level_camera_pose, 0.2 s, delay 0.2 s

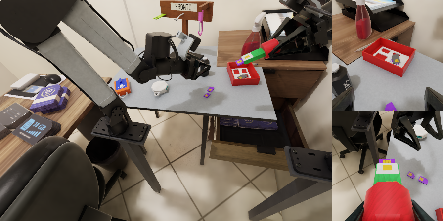R 255 221 394, -83 55 4, 7 3 100, 40. L 88 304 504, 87 28 41, 43 -2 -90, 68. Camera 438, -10 73 68, 99 14 0
R564555348417555504507503600040 L522576376587528541543498410068

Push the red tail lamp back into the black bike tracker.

R564555348417555504507503600033 L517582389573532560564498423068
